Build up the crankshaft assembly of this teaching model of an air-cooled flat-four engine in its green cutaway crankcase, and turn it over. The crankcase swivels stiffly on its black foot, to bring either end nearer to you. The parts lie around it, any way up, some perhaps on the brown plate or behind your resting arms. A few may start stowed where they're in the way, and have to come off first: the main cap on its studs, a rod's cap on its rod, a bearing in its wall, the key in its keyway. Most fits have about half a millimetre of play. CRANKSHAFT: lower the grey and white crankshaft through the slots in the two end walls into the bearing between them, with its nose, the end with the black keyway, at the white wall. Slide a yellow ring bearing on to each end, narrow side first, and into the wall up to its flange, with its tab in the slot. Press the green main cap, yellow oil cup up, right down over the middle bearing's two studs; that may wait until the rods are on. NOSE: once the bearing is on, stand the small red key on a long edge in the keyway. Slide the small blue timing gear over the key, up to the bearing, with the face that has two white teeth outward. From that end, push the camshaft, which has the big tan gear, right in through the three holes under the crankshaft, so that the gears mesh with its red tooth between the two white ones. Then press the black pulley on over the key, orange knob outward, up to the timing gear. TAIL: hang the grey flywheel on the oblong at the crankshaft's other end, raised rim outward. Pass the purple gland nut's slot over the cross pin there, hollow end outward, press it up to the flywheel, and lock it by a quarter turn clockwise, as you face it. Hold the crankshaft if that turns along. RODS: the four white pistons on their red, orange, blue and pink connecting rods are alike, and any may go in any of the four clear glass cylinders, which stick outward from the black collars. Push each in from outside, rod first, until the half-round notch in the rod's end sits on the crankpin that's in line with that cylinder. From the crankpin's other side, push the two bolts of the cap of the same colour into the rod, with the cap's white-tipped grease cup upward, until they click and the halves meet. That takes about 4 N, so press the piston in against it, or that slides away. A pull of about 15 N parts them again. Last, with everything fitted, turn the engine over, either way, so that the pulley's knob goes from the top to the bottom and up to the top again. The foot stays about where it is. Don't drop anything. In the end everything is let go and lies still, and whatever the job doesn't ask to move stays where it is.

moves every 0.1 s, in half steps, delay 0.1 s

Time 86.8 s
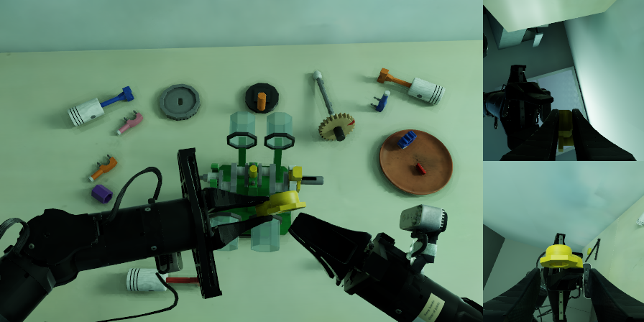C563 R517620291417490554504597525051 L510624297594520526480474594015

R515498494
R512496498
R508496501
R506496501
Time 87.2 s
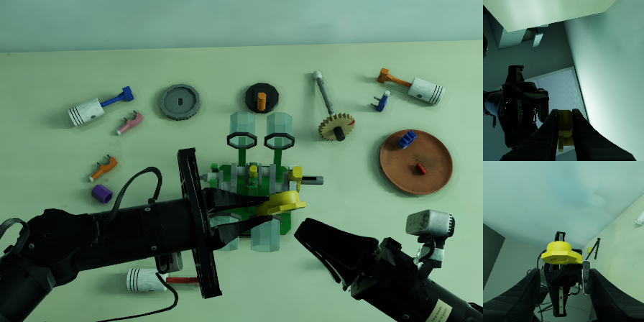C563 R519621290416490554504597525051 L510624297594520526480474594015

R506496499
R506496499
R506496499
hold
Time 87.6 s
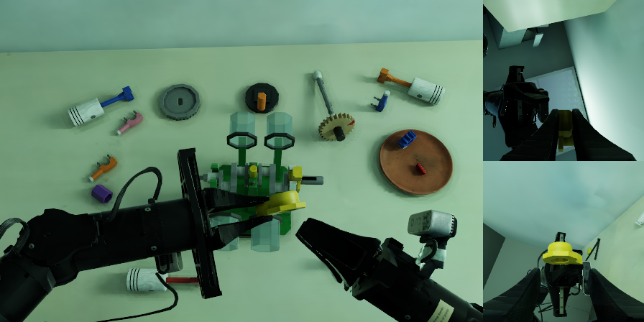C563 R519620290417489554504597526051 L510624297595520525480474594015

hold
hold
hold
R508512497498500498500 L498514516513496508490
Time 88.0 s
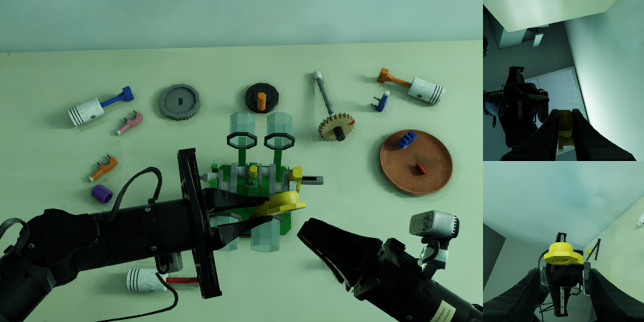C563 R519620290417489554504597525051 L510624297595521525480474594015

R517524491493500497500 L497528533525490517490
R508546503485502494500 L493540548534486523490
R496562515478502491500 L488548558539484529490
R494542515485502494500 L490552556537486531490
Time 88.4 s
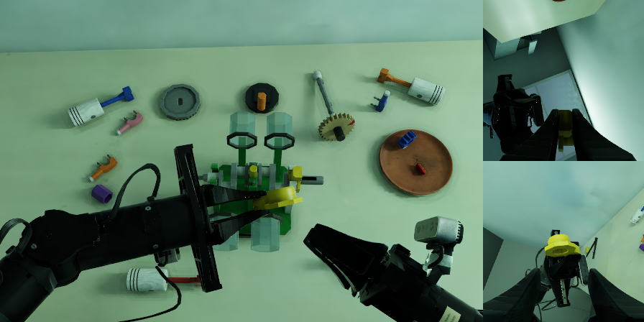C563 R521624289417492555505598521051 L508627301592523532478462590015

R494526511489500495500 L489554552537488533490
R495512505 L489552550537488535490
R494506503 L487552548538490537490
R494506503 L485550547536490537490
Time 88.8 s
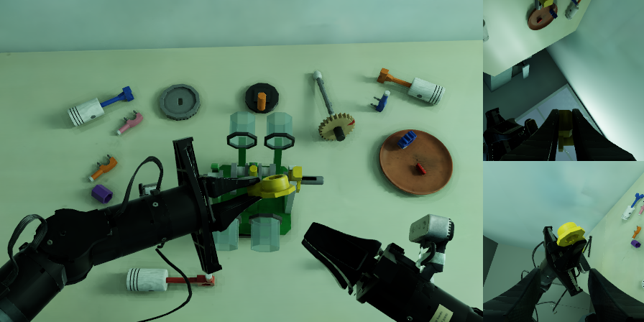C563 R521627290417496556507598516051 L506634308586530543481442579015

R494506503 L483550547536492537490
R496504503 L482548545536492539490
L480548543534494540490
L479544539532494540490
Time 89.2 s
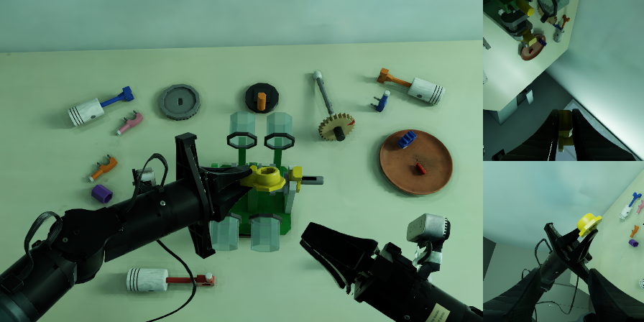C563 R521629291417498556508598516051 L503640315577536552490425566015

L477544540532494542490
L477544538533496544490
L475544536533496544490
L475540534533498544490
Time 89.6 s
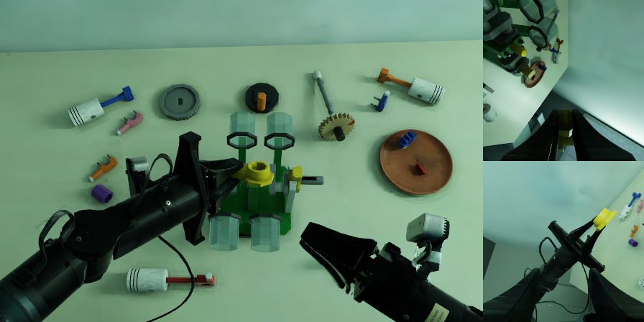C563 R521629291417498556508598515051 L500646320568541560505415552015

L475538534531498544490
L472536532529498544490
L472536530527498545490
L472536530527498545490
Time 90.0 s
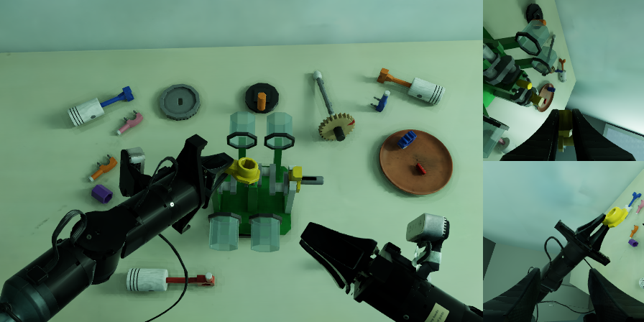C563 R521629291417498556508598515051 L495651325559545567524411538015

L472534528527500547490
L470532527527500549490
L470532527527502549490
L469530525525502549490
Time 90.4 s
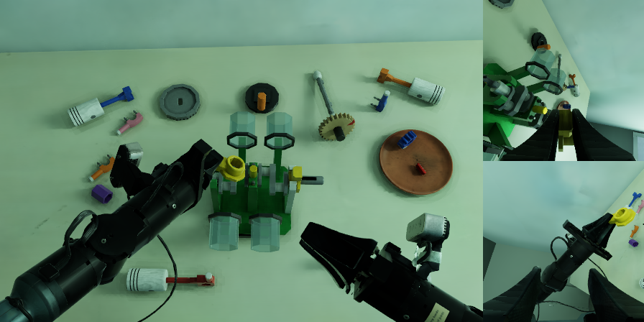C563 R521628291417498556508598515051 L490656328548548573544414527015

L471528524525502549490
L471524522524502551490
L469524523521502549490
L467524521522502551490
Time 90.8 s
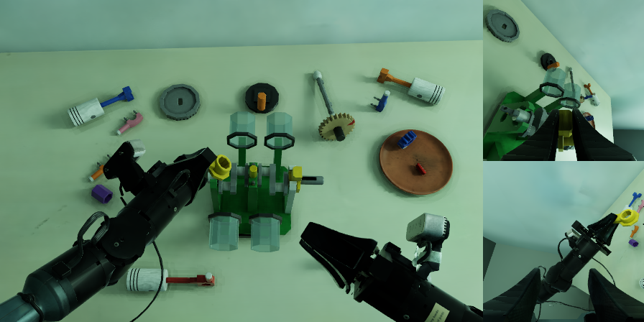C563 R521628291417498556508598515051 L486659332538549578564425516015

L466526519519502550490
L468524517517502550490
L468522517518504552490
L468524515518504552490
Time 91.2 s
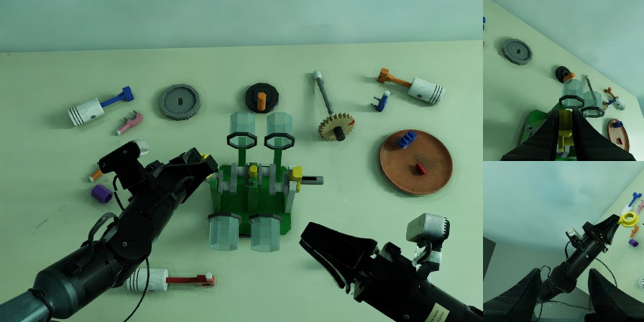C563 R521628291417498556508598515051 L481663334527550582581442509015

L467526513516504552490
L467530509514504553490
L469532507510506553490
L470534504507506551490
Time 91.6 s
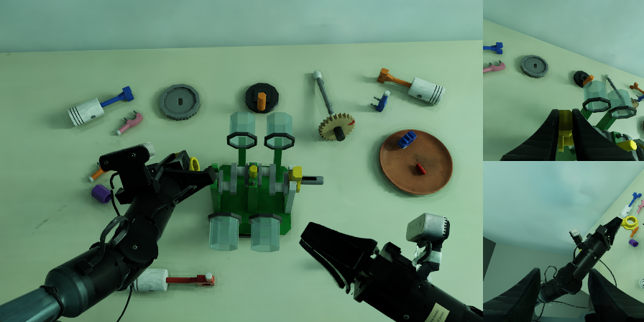C563 R521628291417498556508598515051 L475668335516551585593464504015

L474532504507506548490
L478528503506504540490
L492522501504504530490
L504516501505504523490
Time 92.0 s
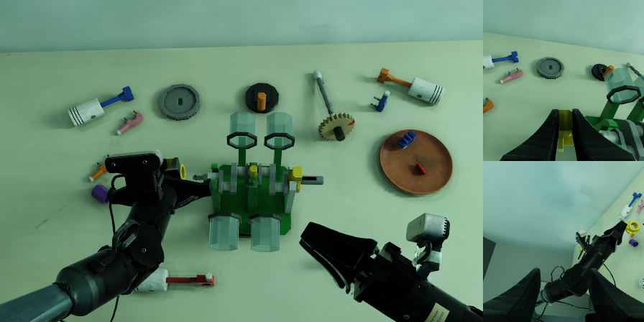C563 R521628291417498556508598515051 L471673335507553585599485501015

L510514503505502518490
L510512503504502516490
L511510505504502516490
L511508505506500513490
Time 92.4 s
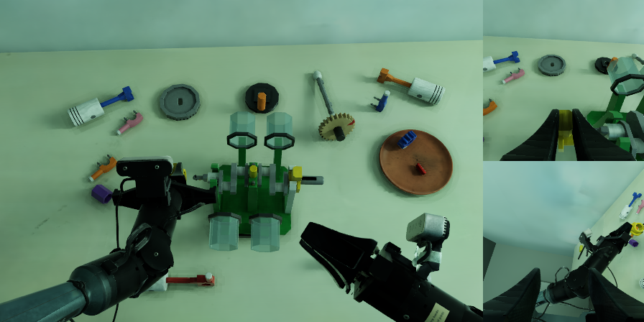C563 R521628291417498556508598515051 L472676334505553585600493499015

L511504505506500511490
L507496507505500507490
L505492507505500505490
L503492508507500505490
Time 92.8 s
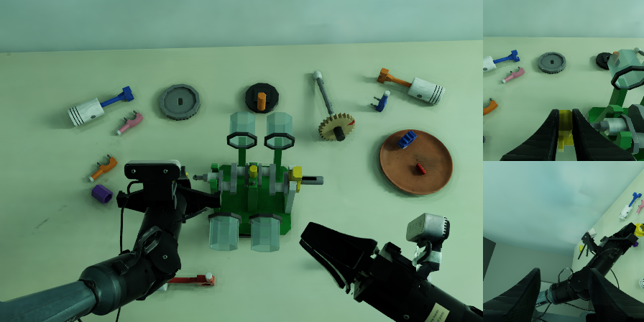C563 R521628291417498556508598515051 L473678334503554584600497498015

L503492508507498503490
L503492508507498503490
L503492508
L503494506
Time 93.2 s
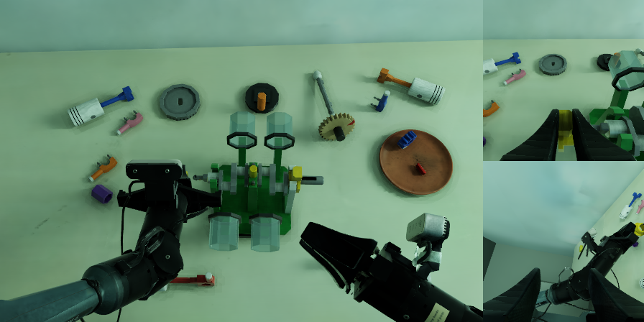C563 R521628291417498556508598515051 L473678334502552585600499499015

L502498502
hold
hold
hold
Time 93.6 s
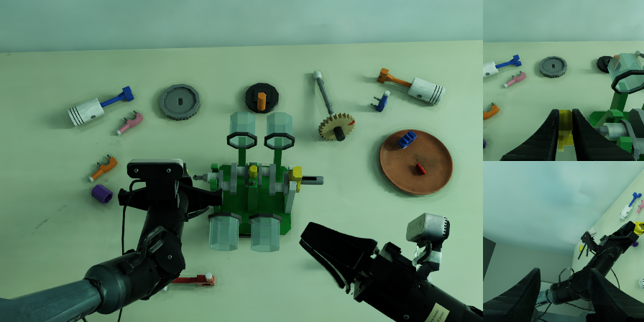C563 R521628291417498556508598515051 L474677335501551586600499499015

hold
L506498499
L512498498
L510498501
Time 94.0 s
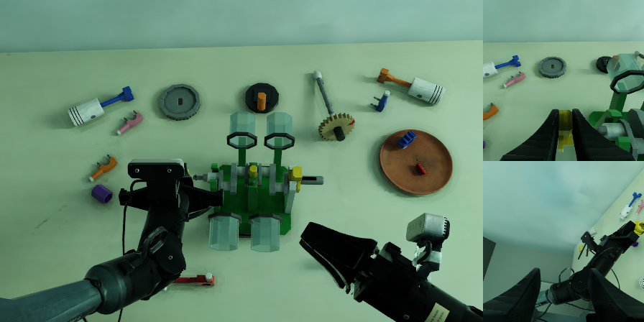C563 R521628291417498556508598515051 L474677335502551586600499499015

L506500499
L504500499
L506502499
L506502499
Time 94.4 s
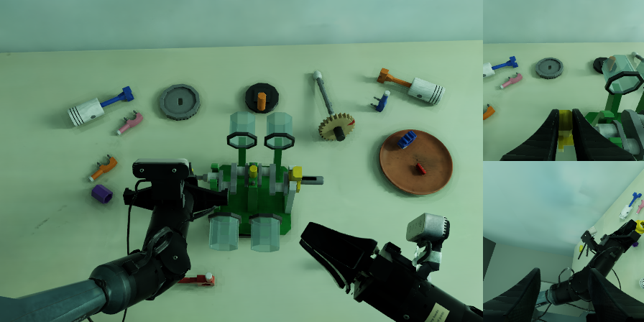C563 R521628291417498556508598515051 L476677335502551586600499498015

L506502499
L506502499
L510500499
L512500498
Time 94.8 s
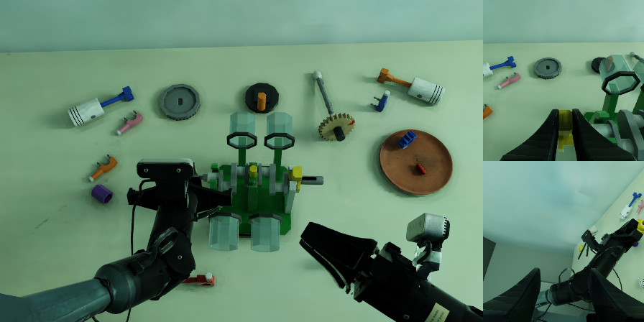C563 R521628291417498556508598516051 L478677335502551586600499498015

L514502498
L514502498
L514502498
L514502498
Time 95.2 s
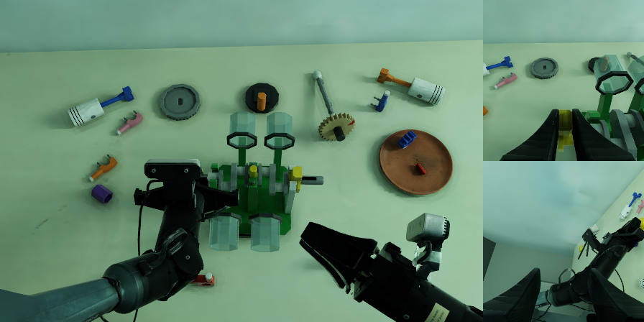C563 R521628291417498556508598516051 L481677335502550586600499498015

L510502499
L506502499
hold
hold
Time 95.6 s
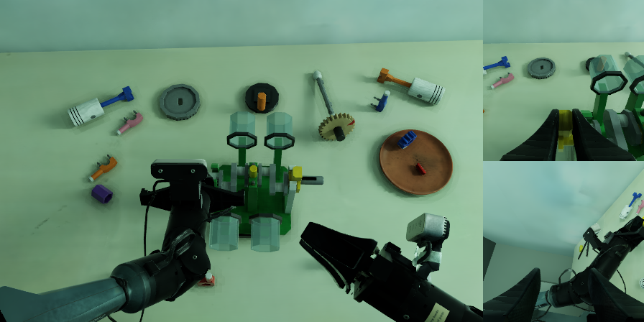C563 R521628291417498556508598516051 L483677335502550586600499498015

hold
hold
L500500498500500500490
hold
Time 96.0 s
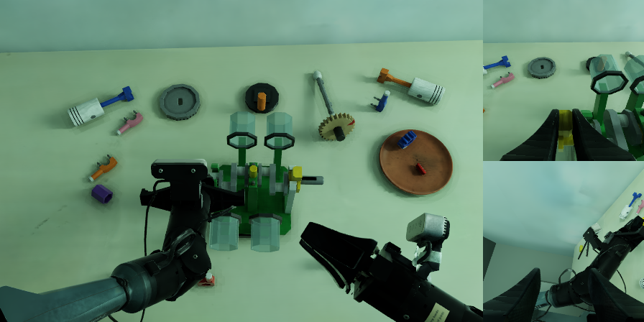C563 R521628291417498556508598516051 L482677335502551586600499499015

L504500499
L506500499
L508500499
L508500499
L512500500
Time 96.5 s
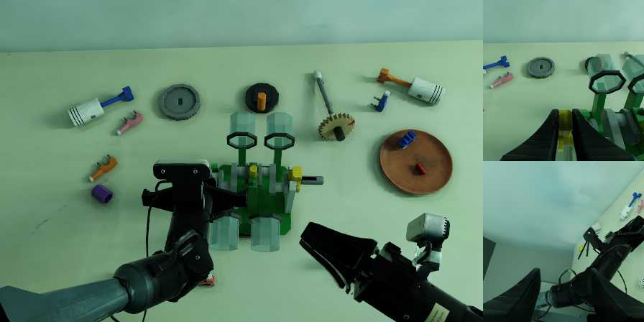C563 R521628291417498556508598516051 L483677334502551586600499499015

L516500500
L512500500
L512500500
L514498500
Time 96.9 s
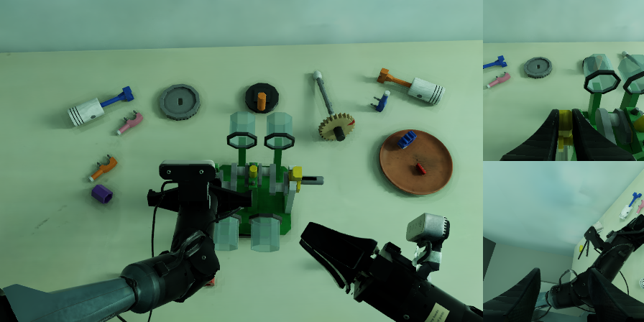C563 R521628291417498556508598516051 L486677334502551586600499498015

L512498498
L512500498
L514500500
L512500500
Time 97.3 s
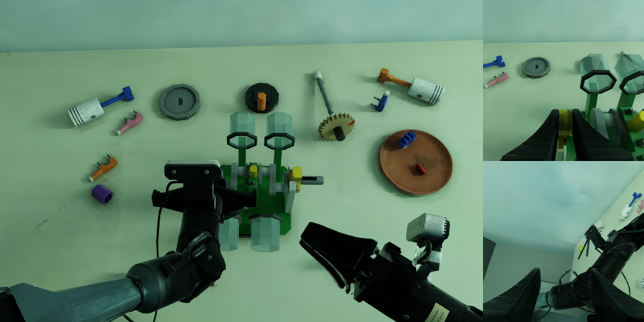C563 R521628291417498556508598516051 L487677334502551586600499499015

L508500499
L506500499
L506500499
L506500499
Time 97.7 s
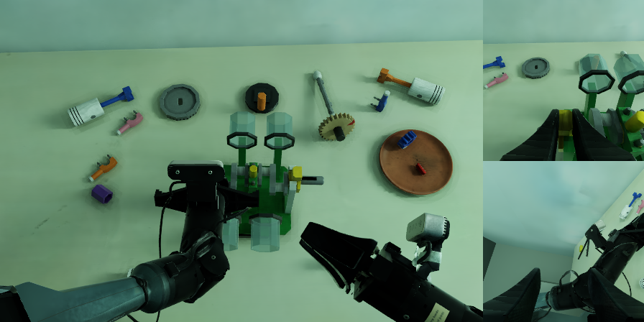C563 R521628291417498556508598516051 L488677334501550586600500499015

L506500499
L506500499
L504500499
L504500499
L504500499
L504500499
hold
L504500499
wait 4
L500500500
L496500501500500500490
L496500501500500500514
L496500501500500500509
L496500501500500500506
L490500501
L490500501
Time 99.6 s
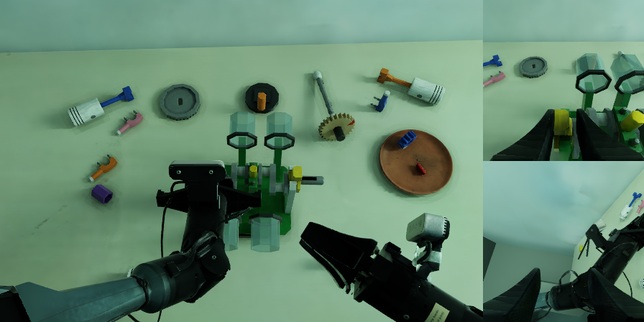C563 R521628291417498556508598516051 L489677334502551586600498498024

L490502501
R514500528492512501480 L492492487
R526500557486524502480 L494484473
R526502555486524502491 L494484471
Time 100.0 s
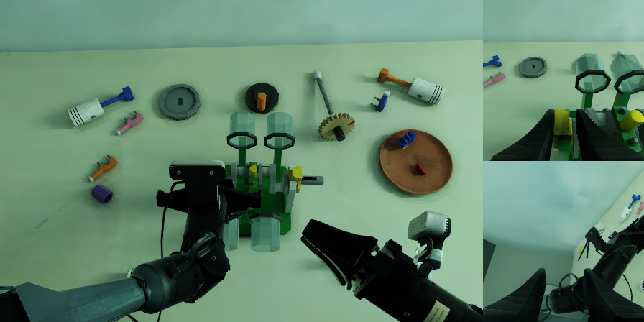C563 R522628293419498559508599514037 L489676334502551586600499498024

R533508558480528503483 L491474467502498502500
R540510565478530503483 L491466465506498499500
R534510554482526501492 L490470473
R535510549482524501500 L485464508512500496500
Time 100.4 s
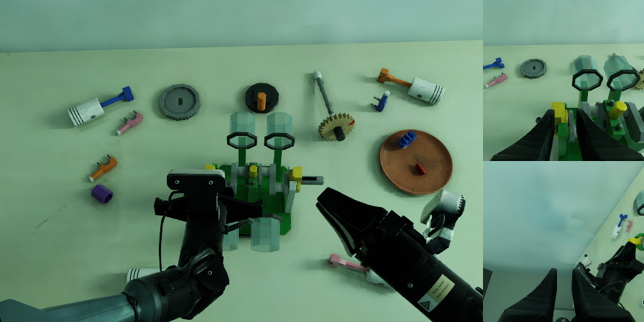C563 R527628303429502571506600504016 L490672329503549587600498497024

R537512549480524501500 L482456541519502493500
R539512549480524503500 L484452555523502493500
R539514547480524503500 L485450563525506490500
R541516545480524503500 L485448567527510490500
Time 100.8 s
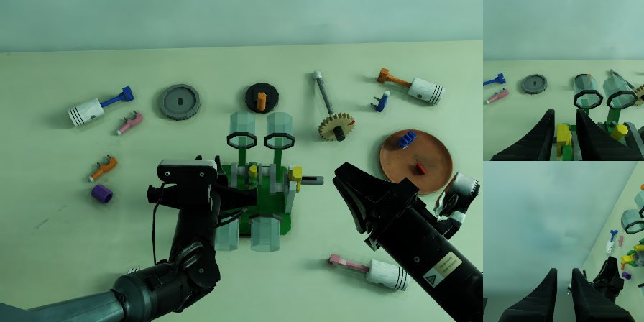C563 R533629312440508579504600494016 L488665334506540592600496495024

R543518544479524505500 L486448569527512490500
R543518542477524505500 L487462575521516495500
R544520542477524505500 L485478579518518497500
R542520538479524505500 L487490581514518500500
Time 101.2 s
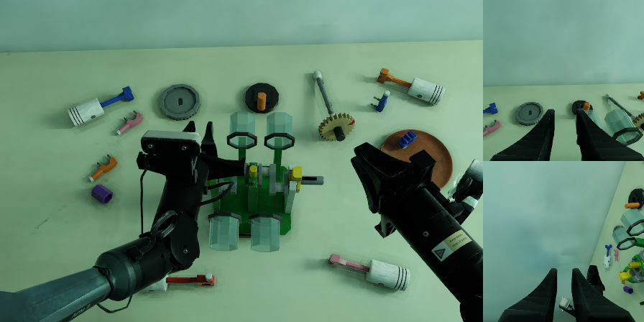C563 R541630319451515586499598482016 L485658346514526596599493488024

R541524534477524505500 L489512578507518503519
R543526534477524507500 L489530574501516506519
R541526530477522507500 L486540571497514507510
R541528530477518507500 L481552563493512507521
